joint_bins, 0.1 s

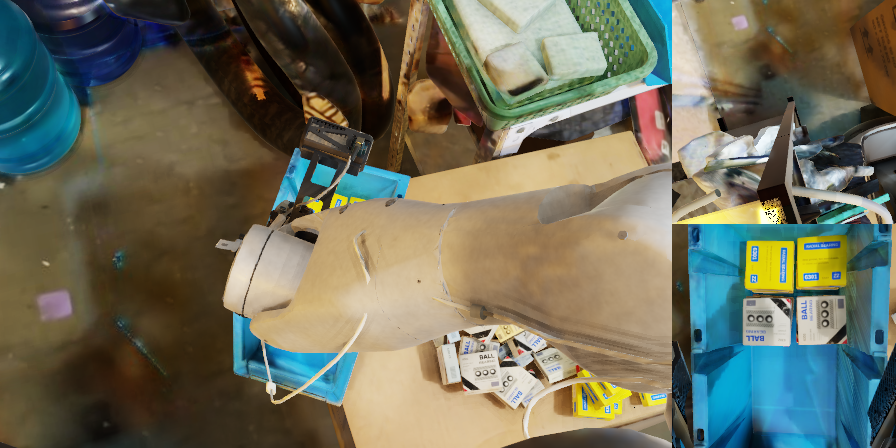R joints 33 -101 -55 -84 143 37 -40, 496 -52 175, 50 -26 -83, -55 -83 -7, 102. L joints 117 15 -147 -106 -14 11 -72, 461 341 474, 54 -14 -83, -29 -96 -3, 121. Camera 186 27 1016, 34 -9 -94, -26 -96 0

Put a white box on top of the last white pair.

128 128 131 128 129 131 122 254 128 128 128 128 128 128 128 255
